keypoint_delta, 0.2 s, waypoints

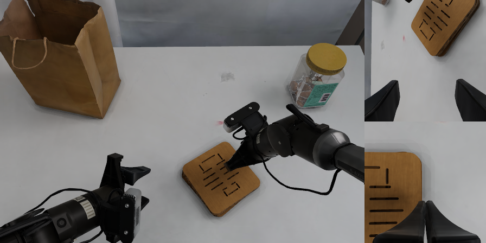R 143 655 335, -15 93 33, 84 -5 53, 0. L -85 582 221, 57 60 56, -8 72 -69, 57. Camera 721, -1 84 54, 100 1 0

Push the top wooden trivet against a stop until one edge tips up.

R500500500500501500500501500 L530512513498500498523500478
